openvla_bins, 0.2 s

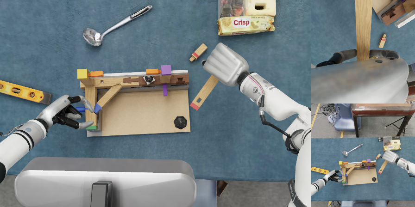R 183 -93 932, 12 4 99, -81 -57 12, 26, tips 4 98 118, -9 122 146, -17 78 93, -35 75 87, -51 83 81. L -180 37 912, 95 12 30, -11 -75 65, 36, tips -1 88 123, 19 121 151, 18 81 75, 34 84 74, 51 87 68. Camera 1136, 0 -15 -99

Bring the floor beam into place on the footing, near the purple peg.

107 135 124 132 125 108 0 128 128 128 128 128 128 128 128 128 128 128 128 128 128 128 139 130 131 117 136 116 105 128 128 128 128 128 128 128 128 128 128 128 128 128 128 128
